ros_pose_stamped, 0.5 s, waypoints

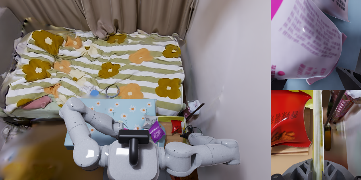R 266 -435 -60, 43 0 -91, -1 -100 -1, 8. L 206 105 20, 1 -8 -100, -99 -16 0, 61. Camera -102 -13 1311, 50 1 -86, 2 -100 0
right_pose: {position: {x: 0.2656, y: -0.4350, z: -0.0600}, orientation: {x: -0.976, y: 0.006, z: -0.218, w: 0.002}}
right_gripper: {position: 0.0081}
left_pose: {position: {x: 0.2056, y: 0.1048, z: 0.0205}, orientation: {x: 0.760, y: -0.648, z: 0.030, w: 0.027}}
left_gripper: {position: 0.0613}

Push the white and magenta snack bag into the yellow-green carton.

right_pose: {position: {x: 0.2658, y: -0.4349, z: -0.0599}, orientation: {x: -0.976, y: 0.006, z: -0.218, w: 0.002}}
right_gripper: {position: 0.0000}
left_pose: {position: {x: 0.2120, y: 0.0728, z: 0.0199}, orientation: {x: 0.760, y: -0.649, z: 0.031, w: 0.026}}
left_gripper: {position: 0.0625}
